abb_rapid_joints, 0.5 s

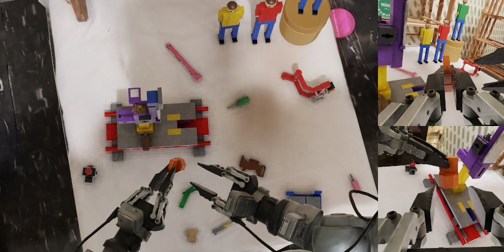R joints -61 28 -42 114 6 6 26, 291 -35 179, 67 65 -37, 74 -55 38, 40. L joints 64 -40 38 -98 -38 -39 -7, 315 16 179, 71 -70 -11, -65 -71 27, 8. Camera 107 33 1359, 23 -6 -97, -25 -97 0
T_ROB_R: MoveAbsJ [-61.1,28.2,-42.4,114.5,6.0,6.1,25.5], vmax, fine, tool0;
T_ROB_R: g_MoveTo 40.1;
T_ROB_L: MoveAbsJ [64.3,-40.4,38.5,-98.4,-38.2,-38.6,-7.1], vmax, fine, tool0;
T_ROB_L: g_MoveTo 7.7;

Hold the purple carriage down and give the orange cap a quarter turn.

T_ROB_R: MoveAbsJ [-44.0,18.7,-34.1,122.8,20.7,-7.8,-5.4], vmax, fine, tool0;
T_ROB_R: g_MoveTo 14.9;
T_ROB_L: MoveAbsJ [55.3,-27.5,35.0,-107.6,-44.5,-25.8,9.3], vmax, fine, tool0;
T_ROB_L: g_MoveTo 0.0;
